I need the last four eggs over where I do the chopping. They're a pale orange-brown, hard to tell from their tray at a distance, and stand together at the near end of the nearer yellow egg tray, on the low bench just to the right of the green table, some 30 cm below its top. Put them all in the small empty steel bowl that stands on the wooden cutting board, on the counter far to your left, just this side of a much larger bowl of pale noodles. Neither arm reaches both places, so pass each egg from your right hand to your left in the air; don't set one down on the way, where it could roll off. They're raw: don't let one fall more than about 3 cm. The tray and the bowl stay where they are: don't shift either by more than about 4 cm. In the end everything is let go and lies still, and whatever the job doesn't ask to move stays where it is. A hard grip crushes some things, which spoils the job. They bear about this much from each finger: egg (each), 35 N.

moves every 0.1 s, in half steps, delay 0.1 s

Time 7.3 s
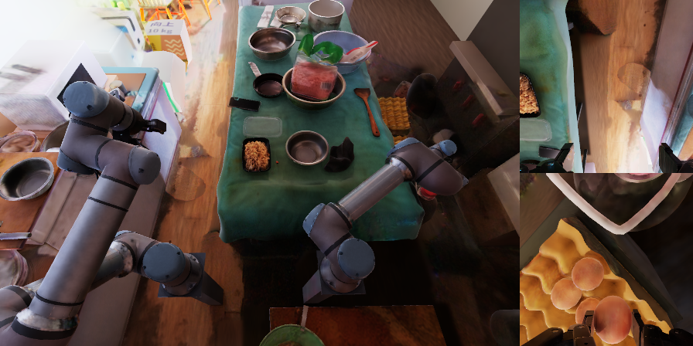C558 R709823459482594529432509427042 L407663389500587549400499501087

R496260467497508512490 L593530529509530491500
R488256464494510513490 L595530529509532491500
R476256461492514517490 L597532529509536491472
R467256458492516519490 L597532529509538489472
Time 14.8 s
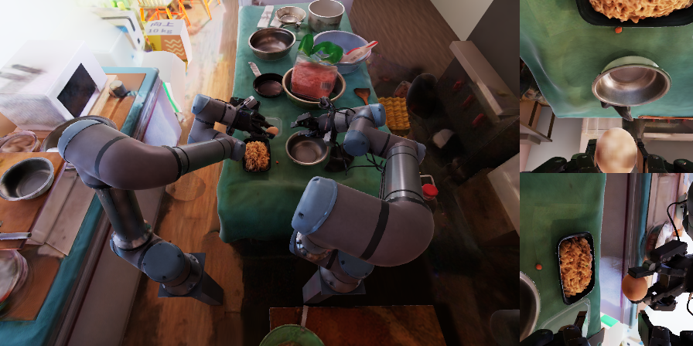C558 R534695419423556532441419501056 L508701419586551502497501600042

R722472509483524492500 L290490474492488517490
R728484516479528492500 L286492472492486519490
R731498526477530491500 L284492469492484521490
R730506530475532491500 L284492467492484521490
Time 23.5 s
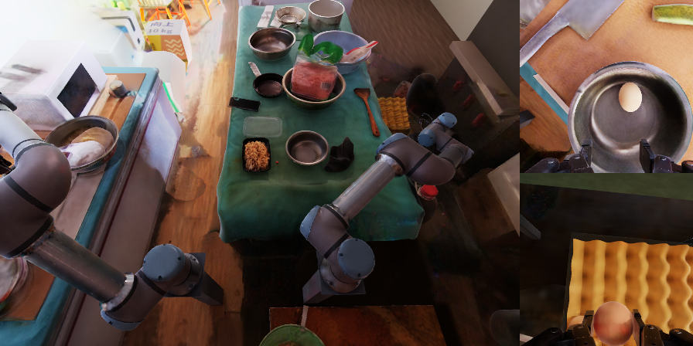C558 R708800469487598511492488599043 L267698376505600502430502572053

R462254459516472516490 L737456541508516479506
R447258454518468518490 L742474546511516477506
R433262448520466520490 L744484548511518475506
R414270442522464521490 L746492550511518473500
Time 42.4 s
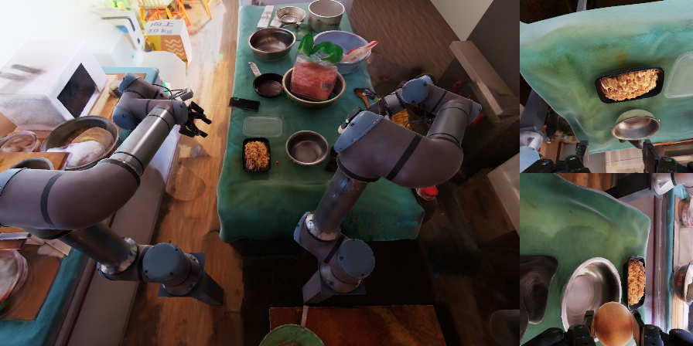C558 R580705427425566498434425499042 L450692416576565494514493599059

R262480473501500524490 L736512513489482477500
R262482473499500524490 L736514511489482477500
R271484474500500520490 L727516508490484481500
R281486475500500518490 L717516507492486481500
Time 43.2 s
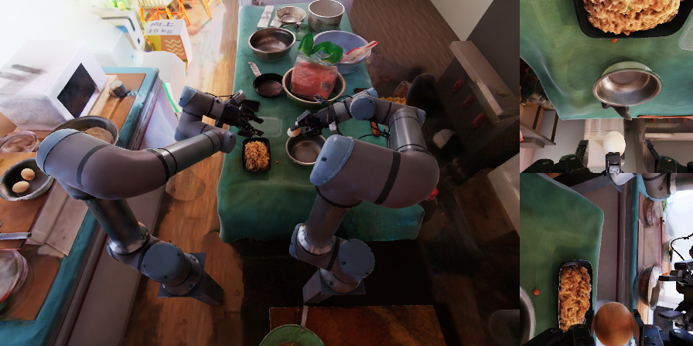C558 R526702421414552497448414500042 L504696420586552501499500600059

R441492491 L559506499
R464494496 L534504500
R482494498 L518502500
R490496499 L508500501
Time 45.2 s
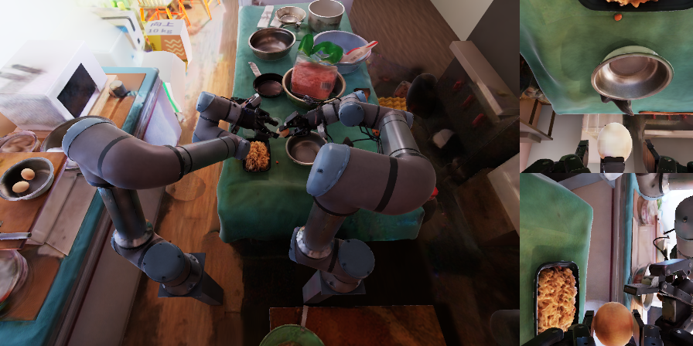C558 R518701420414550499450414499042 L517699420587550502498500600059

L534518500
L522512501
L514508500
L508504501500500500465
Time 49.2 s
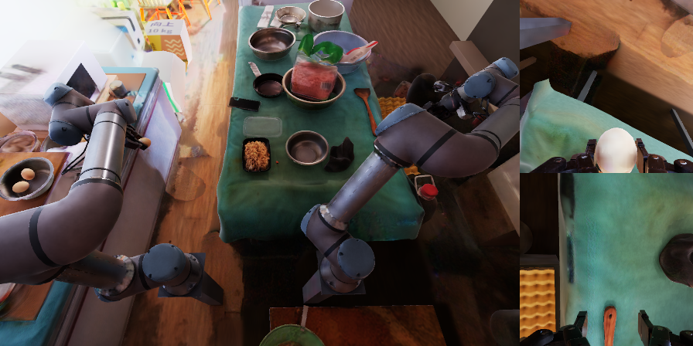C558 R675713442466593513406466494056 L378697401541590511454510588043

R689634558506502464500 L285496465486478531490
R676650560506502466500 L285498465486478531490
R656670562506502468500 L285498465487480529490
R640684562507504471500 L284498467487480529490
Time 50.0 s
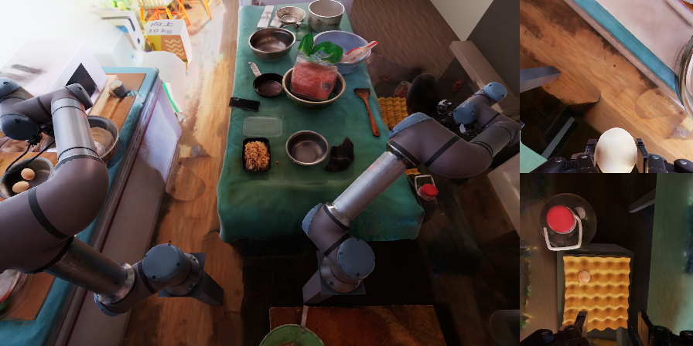C558 R712753457491598519400492495056 L326696394517598506437506577043

R550726552502502482500 L284502471489484523490
R541730549502502486500 L284504473489484523490
R531732544501500492500 L283506475492486521490
R524734541 L283506477492486519490
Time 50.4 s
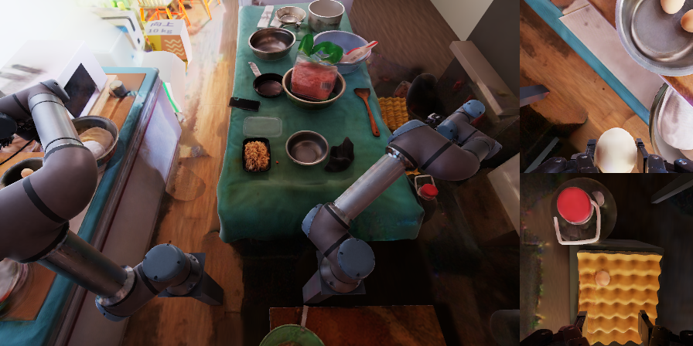C558 R718780463499598520400500496056 L300696391507600503432503573043

R514720534 L299508481494490515490
R509706529 L313508483495492509490
R503676523 L343508486497494506490
R502648518 L366508489
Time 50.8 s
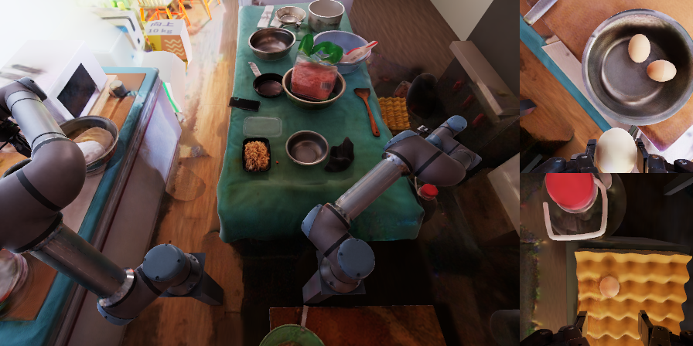C558 R721806467499598521400500496056 L277697389501600500428500570043

R501612512 L400506493
R499582510 L426506496
R499552506 L452504497
R498532504 L472504497
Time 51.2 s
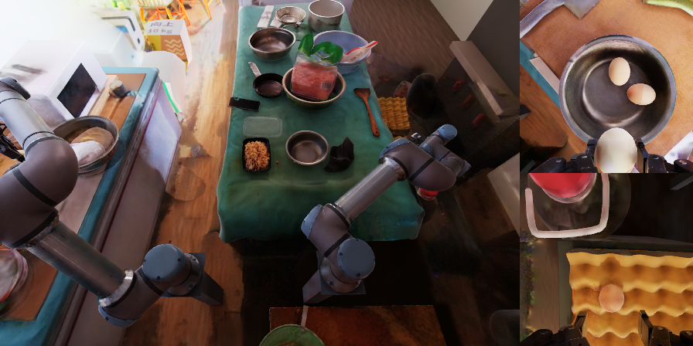C558 R721818468500598521400500496056 L266697388500600500428500569043

R498516502 L484502498
R498508502 L492502499
R498504500 L496502500
hold
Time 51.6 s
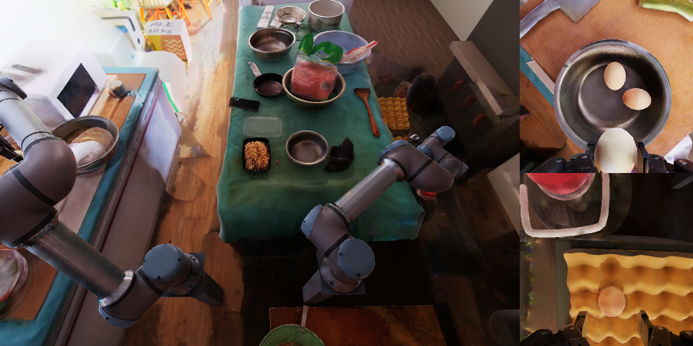C558 R721821469500598521400500496056 L264698388500600500428500569043

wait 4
R498512502 L498512498
R500522504 L498526498
R499546508 L496558496
R501566512 L495586493
R500578516 L497610494
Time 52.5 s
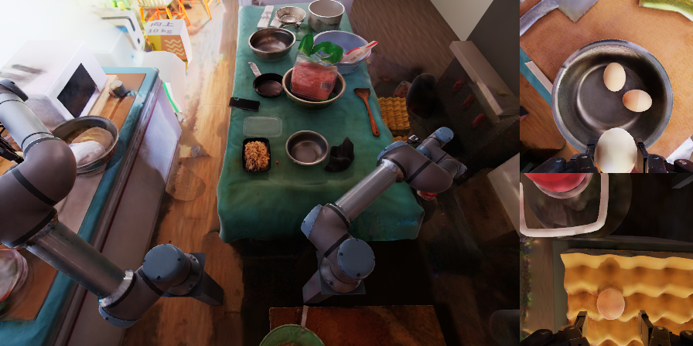C558 R720825469499598520400500496056 L263702388500600500428500569043

R500586518 L497624494
R500578516 L498626496
R500570514 L498624496
R501554512 L500608498
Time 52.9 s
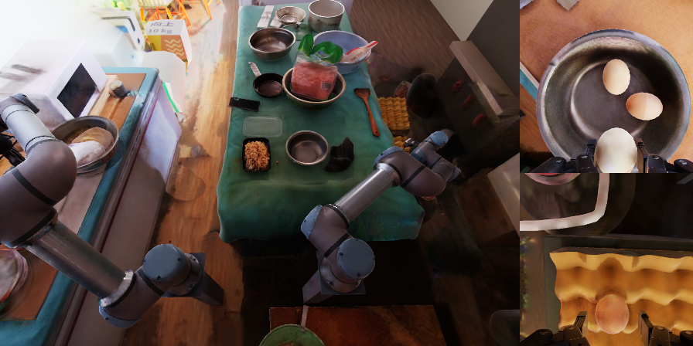C558 R720835471499598520400500496056 L262716387500600500428500569043

R501540508 L500594498
R501524506 L500572498
R500514504 L500554498
R500506502 L502536498
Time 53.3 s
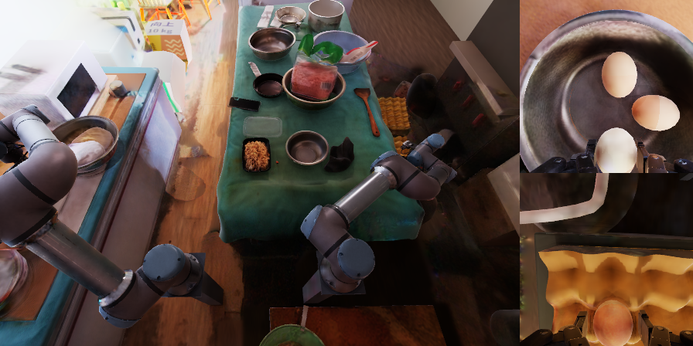C558 R720839472499598520400500496056 L262726387500600500428500569043

L502522500
R502498500500500500469 L502512500500500500514
R502498500500500500469 L502506500500500500510
R502498500500500500469 L500504500500500500510
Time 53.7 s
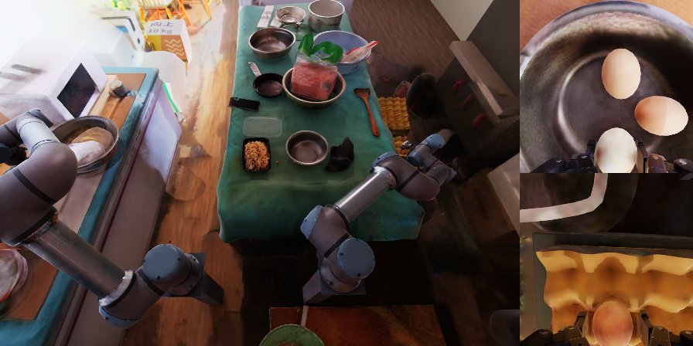C558 R720840472499598520400500496056 L262729387500600500428500569043

L500502500500500500510
R500498500500500500477 L500502500500500500509
R500498500500500500483
R500498500500500500483
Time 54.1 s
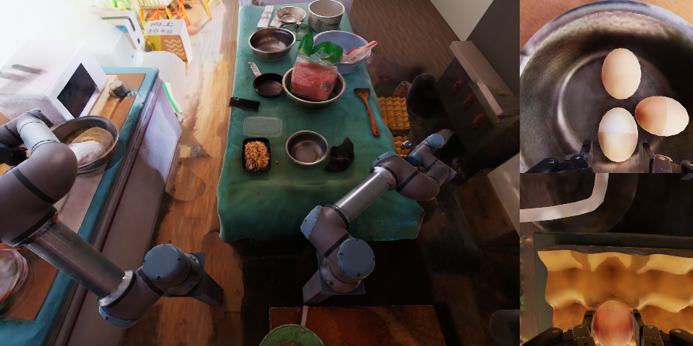C558 R720839472499598520400500496042 L262729387500600500428500569052

R500498500500500500483
hold
hold
hold
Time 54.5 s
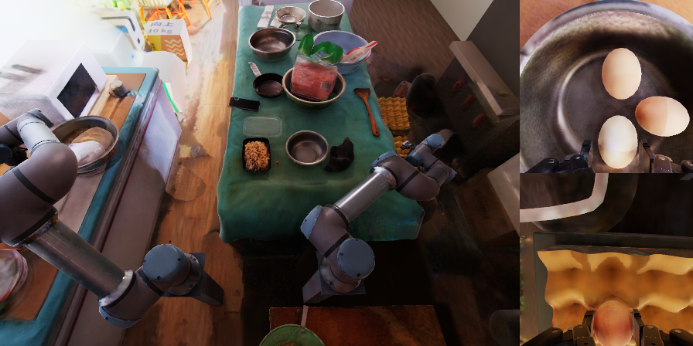C558 R720840472499598520400500496042 L262730387500600500428500569052

R500488500 L500488500
R500476498 L500478500
R500442496 L504446500
R503408494 L504414500
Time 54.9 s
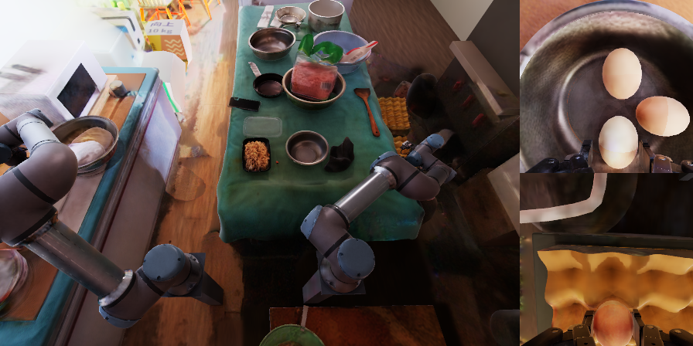C558 R719839471499598520400500496042 L263729387501600500428501569052

R503356490 L518368502500502500500
R504316486 L532332504
R500286480502502502490 L568320508503506494500
R495268477502502504490 L600320509505508493500
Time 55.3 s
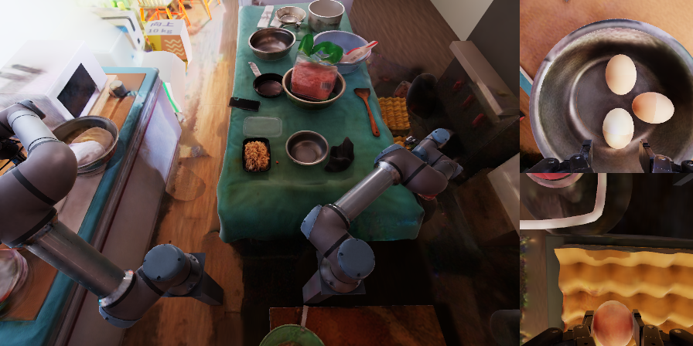C558 R720822470499598520400500496042 L265714387501600500428501570052

R487262470501502510490 L641348516508510487500
R482258468501500512490 L673378520508512485500
R470258462500500516490 L696414524508512483507
R462260459500500518490 L712442528508514481507
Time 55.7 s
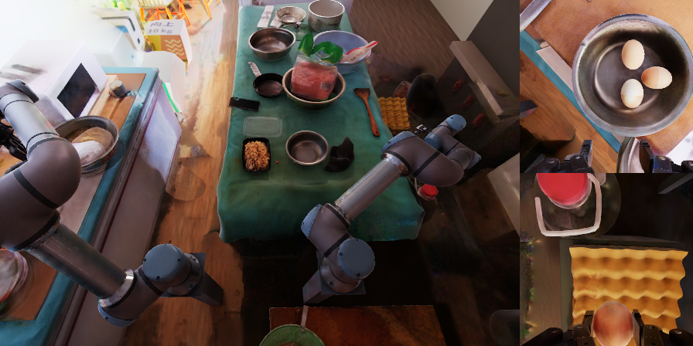C558 R718798468496598520400496496042 L279698389506600502431503572052

R447264454500500520490 L720462531510514479507
R435268448499500522490 L724474532511516477507
R416276444499500524490 L726482534511518475500
R400284440501502526490 L726488534511518475500
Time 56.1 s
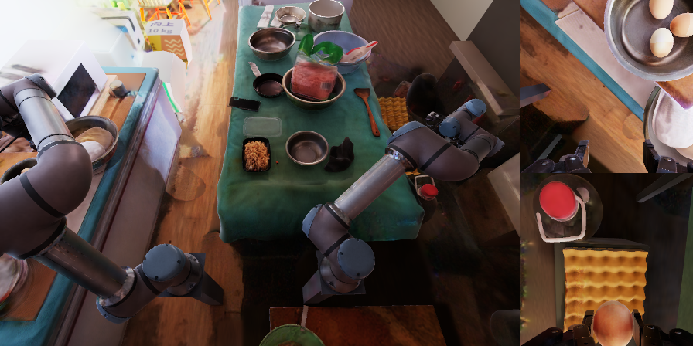C558 R712770463487597520401488496042 L304693392514599505436506576059

R378298438501502528490 L725490536513520473500
R363308434501502528490 L725492536513520473500
R343326434501500530490 L725492538513520473500
R329340432501500530490 L725494538513520471500
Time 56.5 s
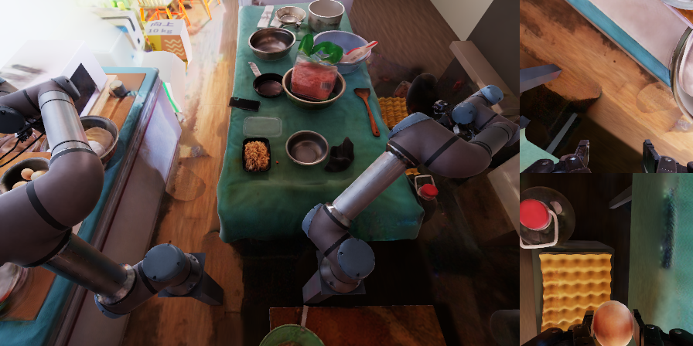C558 R699746455476595520403477497042 L331692397526596508443509582059

R314358435501500530490 L727494538513520471500
R302372435498500532490 L727494538514522469500
R291388440498500532490 L727494538514522469500
R283400441498502532490 L725494536514522469500
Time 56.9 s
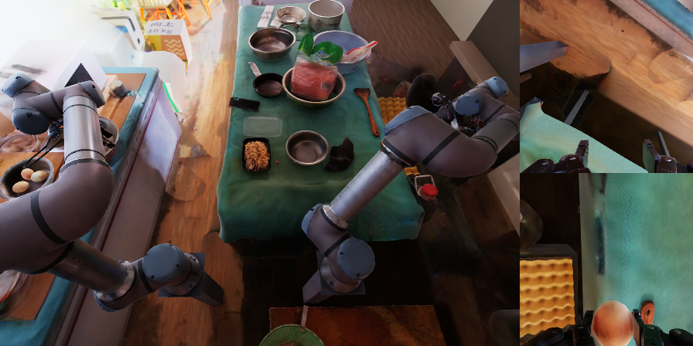C558 R674727446463591519407463497042 L362691402539591511452511587059

R279412443500502534490 L725494536514522469500
R273420444500502534490 L726496534514522469500
R270430448500500534490 L726496534514522469500
R268436449500500534490 L726496534514522469500
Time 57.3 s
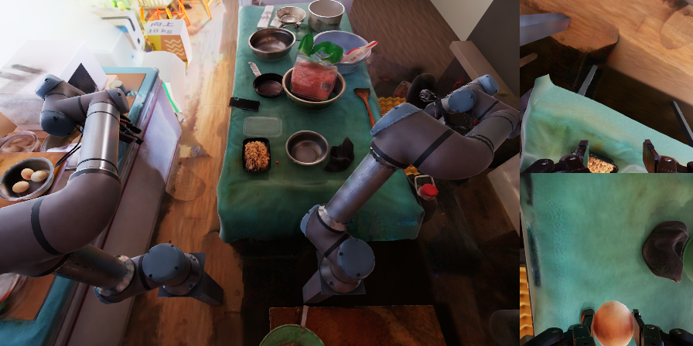C558 R648717440450585519414450497042 L389691407552585511462511592059

R266444453498500532490 L726498532514522469500
R264450455498500532490 L726498530514522469500
R263454457498502532490 L726500530514522469500
R263458457500502532490 L726500528514522469500
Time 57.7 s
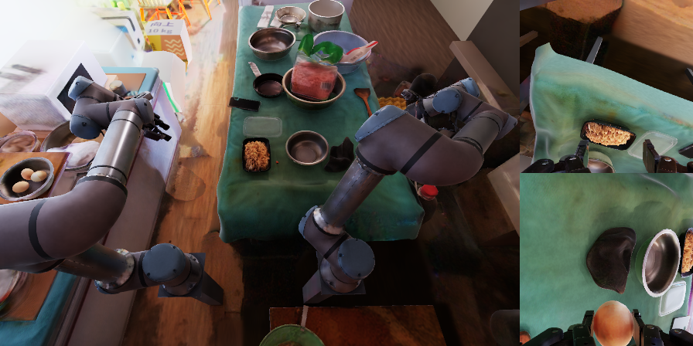C558 R620710434439577519421438498042 L415692411563577511472510595059

R261464459500502532490 L727500526513522471500
R261466461501500530490 L729502524513520471500
R261470463499500530490 L729504522511520473500
R261474463499500528490 L729506522511520473500
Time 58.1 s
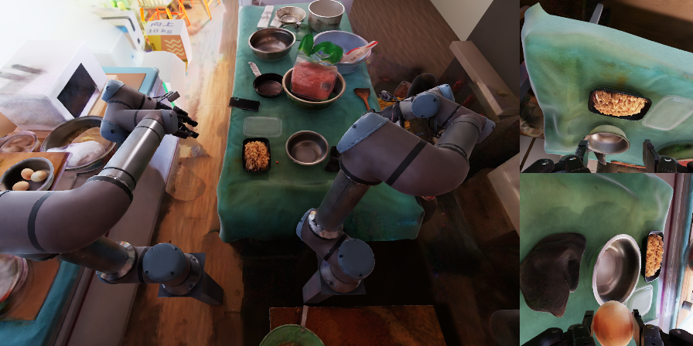C558 R595707430431569519429430498042 L439692415571570509480508598059

R260476465499500528490 L727508520511518475500
R260478465499500526490 L727510518509518475500
R260482467499500524490 L726510516509516477500
R260484469499500524490 L726512512509516477500
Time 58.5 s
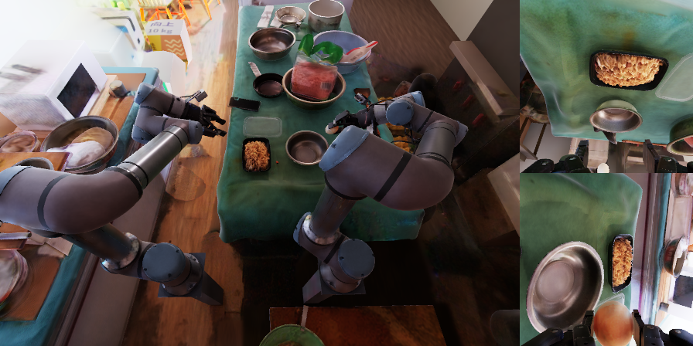C558 R566704426423561519438422499042 L466693418579561507488505599059

R270486470499500522490 L718514509508514481500
R278486471500500520490 L708514508508514483500
R306488474500500516490 L683514505506512485500
R331490479501500512490 L659512504505510489500
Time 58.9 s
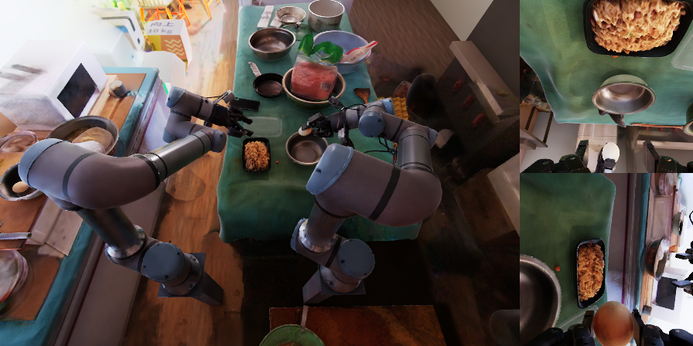C558 R536703423417553519446416499042 L495695420584554503495502600059

R371492483501500508490 L621508502503506490500
R405492487501500506490 L591506500503504494500
R439494491 L558504501
R464494494 L534500500
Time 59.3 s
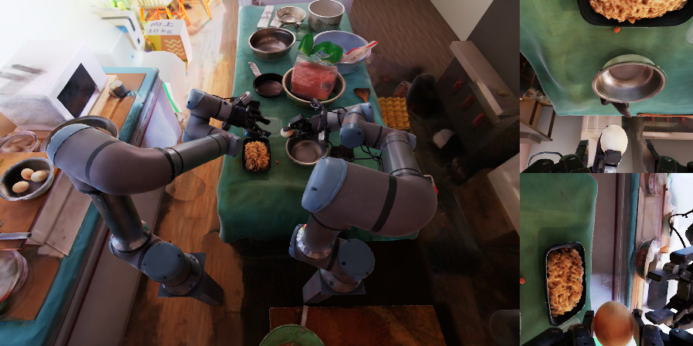C558 R521702421415550519449414499042 L509696420586551502498501600059

R480496496 L518500500
R490496499 L510498501
R494496499 L506498501
R496496500 L504498500
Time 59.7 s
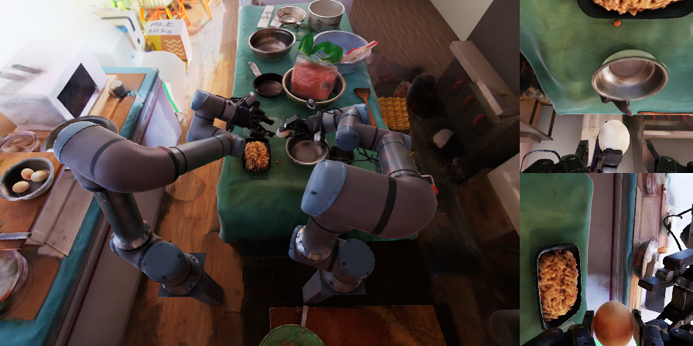C558 R519702420415550519449414499042 L511697420586550502498500600059

hold
hold
hold
hold
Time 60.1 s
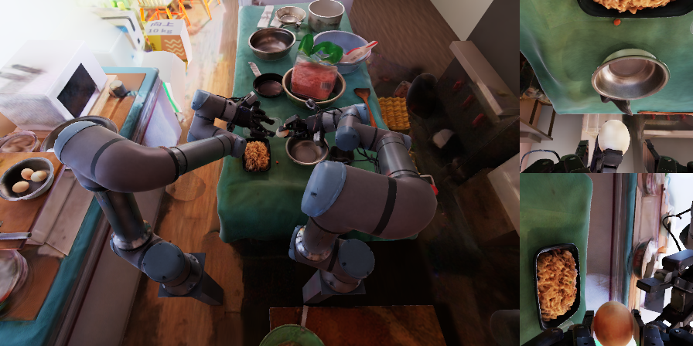C558 R518701420415549519449414499042 L511696420586550502498500600059

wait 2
L506504501
L514508500
L532516500
L546524499
L552528500
L552528500
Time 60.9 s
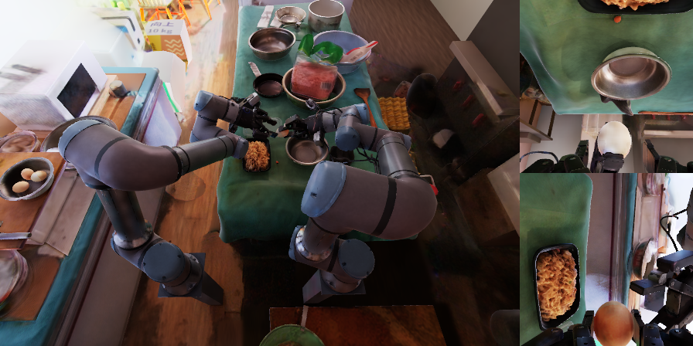C558 R518701420415549519449414499042 L515698420586550502498500600059

L542524501
L532518502
L520512500
L512508501
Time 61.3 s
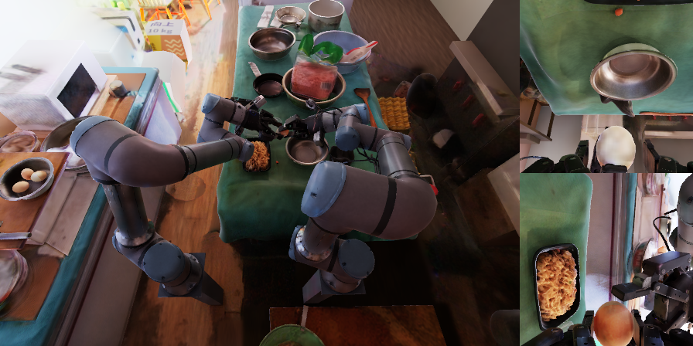C558 R518701420415549519449414499042 L520701420586550502498500600059

L506504501500500500465
L502502500500500500465
L500500500500500500465
hold
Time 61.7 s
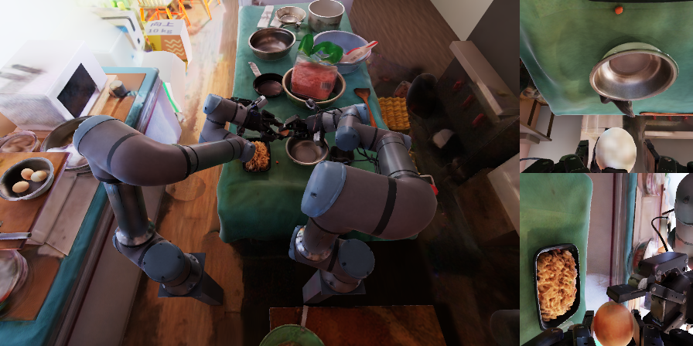C558 R518701420415549519449414499042 L521701420586550502498500600054

L500500500500500500475
L500500500500500500482
L500500500500500500482
R500502500500500500514 L500500500500500500482
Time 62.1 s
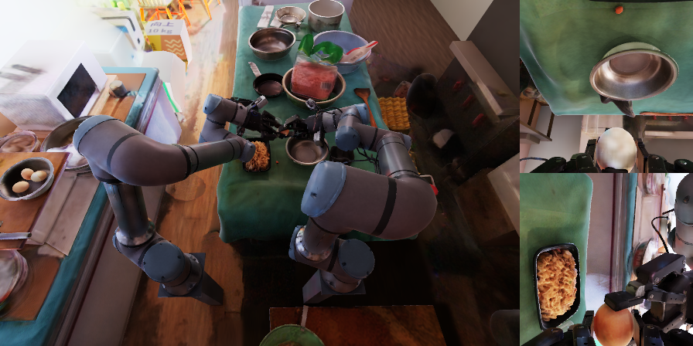C558 R518701420415549519449414499042 L521701420586550502498500600043

R500500500500500500514
R508498499500500500514 L488500499
R514494498500500500514 L476500499
R533484494500500500514 L442498495
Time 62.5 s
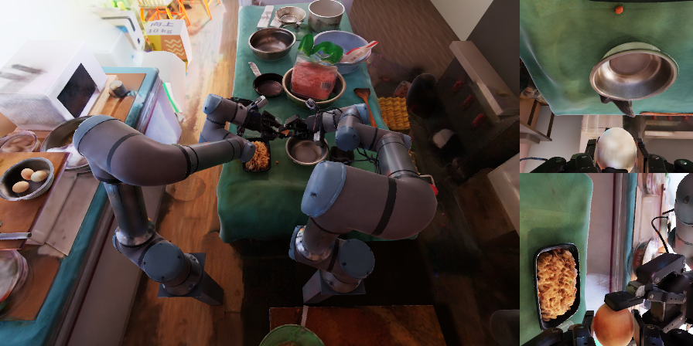C558 R518701420415549519449414499049 L521701420586550502498500600043

R550472490 L410494494
R578456485 L363490484502504504490
R601446481 L325488478503506508490
R621440480 L296488469505510513490
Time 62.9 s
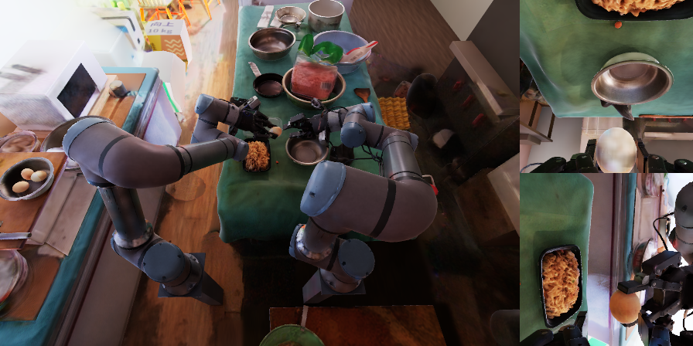C558 R524699419415549519450414499056 L511701420586551501498500600043

R631438479 L279488461506512517490
R639438480 L270488454508514519490
R643440480 L266488447510516521490
R645444480 L265488443509518523490
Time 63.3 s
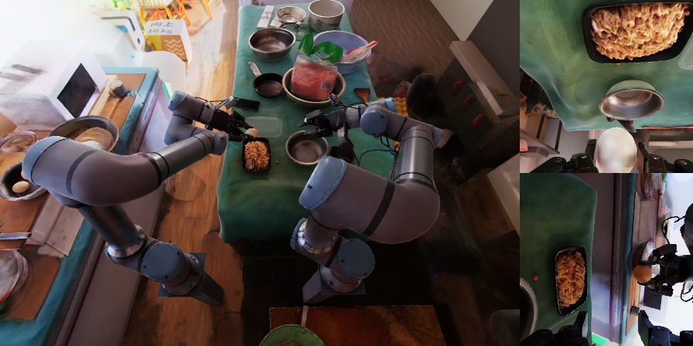C558 R539692417415550519449414499056 L486700416582557499503498600043

R647448483 L265488439511520525490
R643454484 L265486439511522527490
R636458487 L266486437511522529490
R620464490 L264486435513524530490
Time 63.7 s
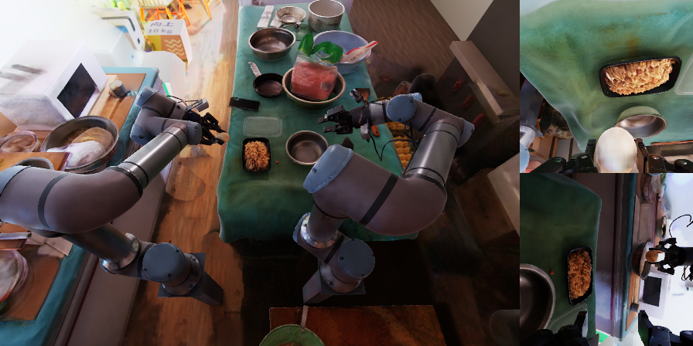C558 R557686415415550519449414499056 L457699410575565495511494599043

R606470492 L264486435512524532490
R581478493 L264488435512524532490
R561484495 L266488435512526534490
R539490496 L266488435512526534490
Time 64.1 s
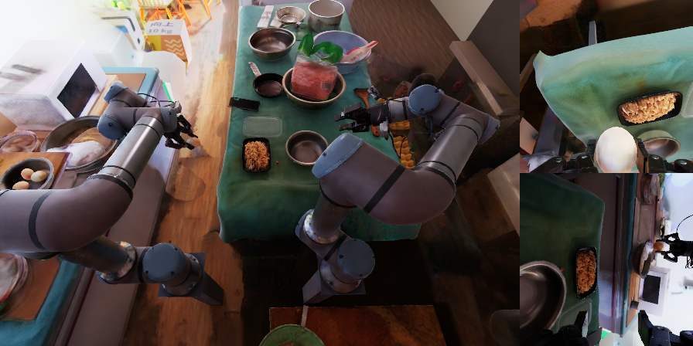C558 R570682414415549519449414499056 L429698403566575492522491597043

R522494499 L266488435514526534490
R512498499 L264488435514526534490
R506498501 L264490437514526536490
L263492439514526536490
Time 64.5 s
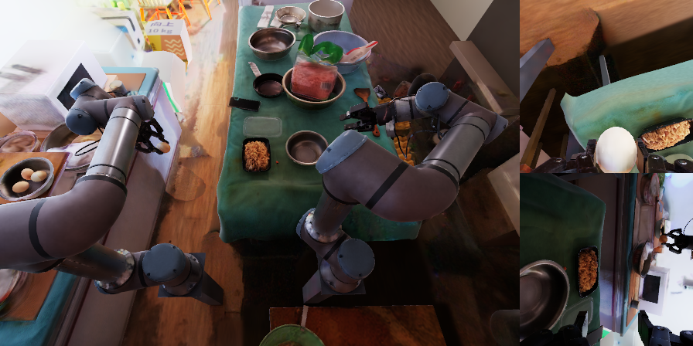C558 R573681414415549519450414499056 L398697395551585491535489593043

L263494439512526536490
L263494441512526536490
L263494441512526536490
L263496443512524534490
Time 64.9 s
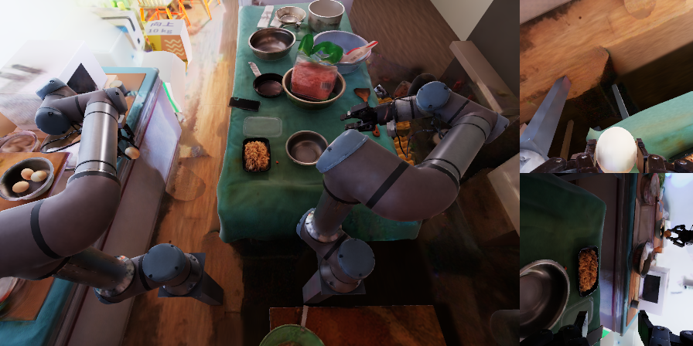C558 R574681414415549519449414499056 L373696389539592491545490589043

L263496443512524534490
L263498447512524532490
L261498446512522532490
L260498450511522529490
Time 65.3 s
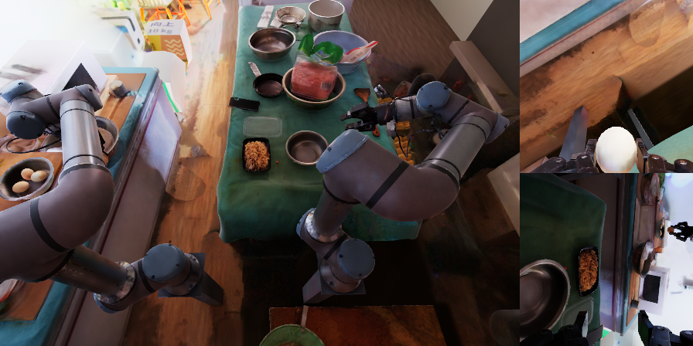C558 R574681414415549519449414499056 L345696383525597493555492583043

L260500450511520529490
L260500454511520527490
L259502456509518525490
L259504460509516523490
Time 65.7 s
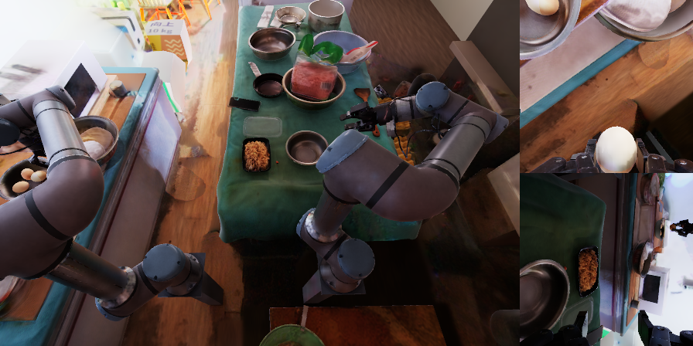C558 R573681414415549519450414499056 L312696377511599496563496577043

L259504462508516521490
L276506468506512517490
L292508474504510515490
L325508480503506508490
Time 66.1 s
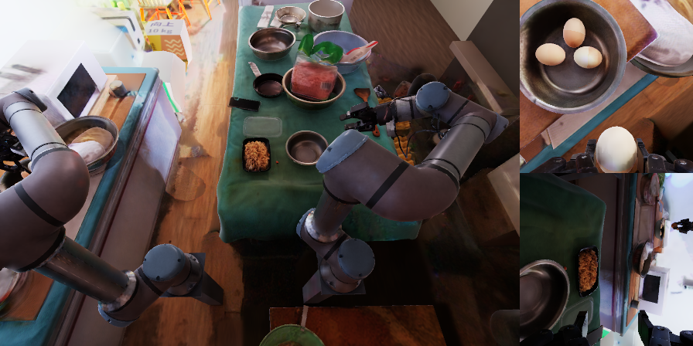C558 R573681414415549519450414499056 L288696373503600499568499574043

L351508485501504506490
L388506489
L418506493
L448504494
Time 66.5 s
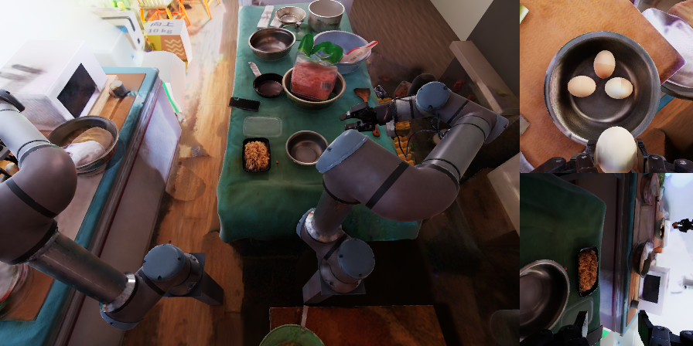C558 R573681414415549519450414499056 L268697371500600499569500572043

L470502497
L484502498
L492502497
L496500498
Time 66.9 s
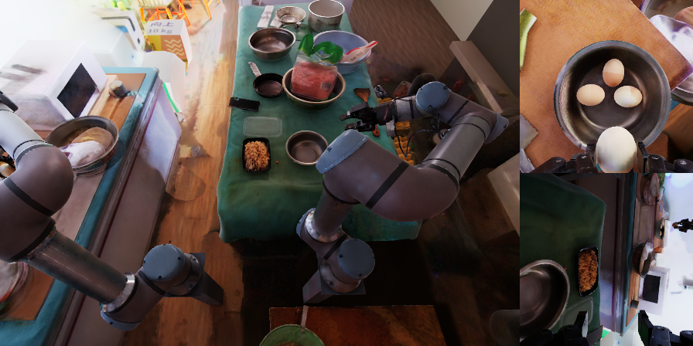C558 R573681414415549519450414499056 L264698371500600499569501572043

hold
hold
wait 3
L502514502
L500526502
